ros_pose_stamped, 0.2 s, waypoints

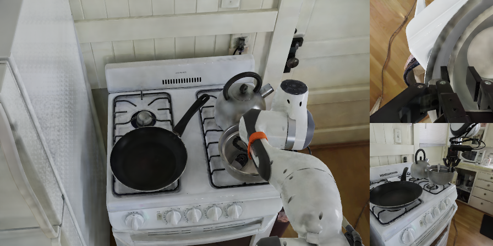R 504 -291 128, 0 1 -100, 82 57 0, 25. Camera -37 252 1220, 57 -25 -78, -41 -91 0
pose: {position: {x: 0.5040, y: -0.2909, z: 0.1281}, orientation: {x: -0.461, y: -0.887, z: -0.002, w: 0.001}}
gripper: {position: 0.0246}

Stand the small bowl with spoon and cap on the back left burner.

pose: {position: {x: 0.5063, y: -0.2916, z: 0.1060}, orientation: {x: -0.462, y: -0.887, z: -0.006, w: 0.002}}
